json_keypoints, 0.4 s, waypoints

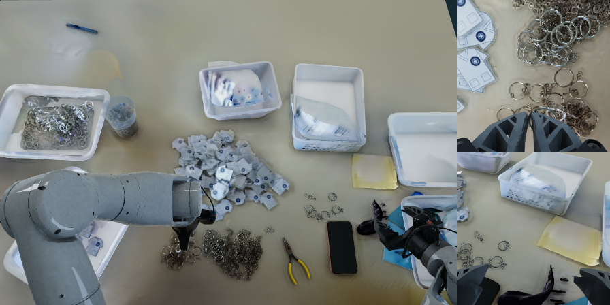R 356 -419 149, 75 29 -59, 36 -93 1, 79. L 339 115 76, -1 0 -100, -100 -2 1, 2. Camera 49 1 1190, 43 0 -91, 0 -100 0
{"right": {"points": [265.2, -452.8, 219.9, 337.9, -372.6, 148.5, 373.6, -464.7, 149.6]}, "left": {"points": [339.6, 115.0, 196.3, 327.8, 115.0, 76.3, 350.1, 115.6, 76.2]}}

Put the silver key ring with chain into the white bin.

{"left": {"points": [352.5, 245.6, 291.3, 341.3, 245.3, 171.5, 361.1, 247.6, 171.3]}}
